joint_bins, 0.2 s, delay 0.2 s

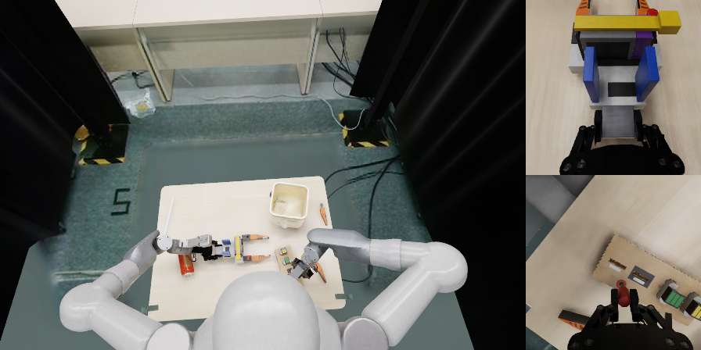R joints 94 53 -124 -123 12 17 55, 231 -140 86, -18 19 -96, 73 68 0, 14. L joints -72 59 120 -81 -49 -20 -43, 355 188 27, 1 -77 -64, -100 -2 0, 36. Camera 48 -8 1299, 46 -1 -89, -6 -100 -2

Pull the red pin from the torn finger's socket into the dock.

127 127 127 130 126 125 127 0 128 128 128 128 128 128 128 0
